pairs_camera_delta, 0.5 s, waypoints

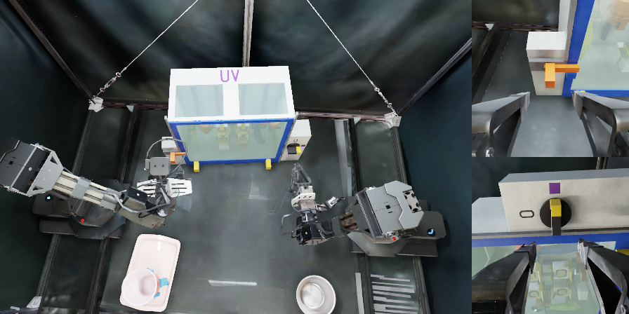R 196 38 929, -4 -92 39, -1 39 92, 39. L -207 38 898, -4 -53 84, 100 -3 3, 44. Camera 1000, 1 -39 -92

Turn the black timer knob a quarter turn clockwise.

done
